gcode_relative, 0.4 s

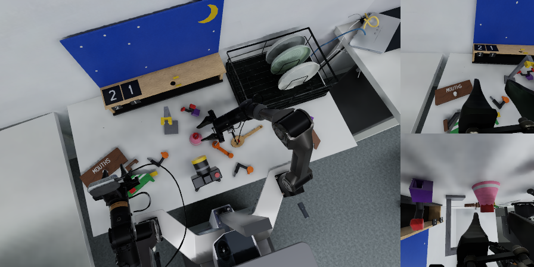R 299 -24 69, -1 87 -49, -100 0 2, 51. L 215 307 265, 89 5 -45, 5 -100 -1, 49. Camera 23 72 1080, 26 -8 -96, -32 -95 0

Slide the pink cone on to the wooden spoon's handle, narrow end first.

T1 G91 G1 X-0.9 Y11.0 Z-7.2 A0.2 B-0.1 C-0.2 S51.7
T2 G91 G1 X0.0 Y0.0 Z0.0 A0.0 B0.0 C0.0 S49.7
